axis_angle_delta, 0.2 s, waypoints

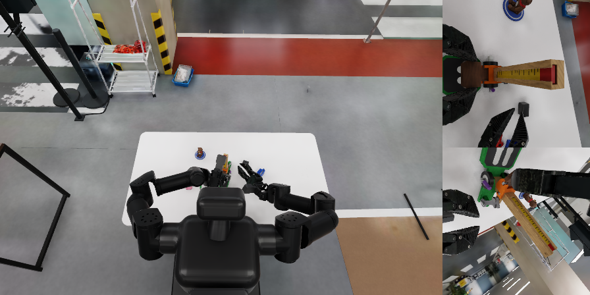R 518 -117 88, 82 53 -20, 46 -42 78, 17. L 464 -12 75, 54 -18 -82, -30 -96 1, 47. Camera -189 -4 1384, 54 0 -84, 1 -100 1

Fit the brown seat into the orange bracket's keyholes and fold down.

right position: 0.0 0.0 0.0; rotation: -0.42 -0.17 0.89 0.1; gripper: 1.6
left position: -0.6 0.1 -0.6; rotation: -0.27 -0.96 0.00 5.5; gripper: 0.4
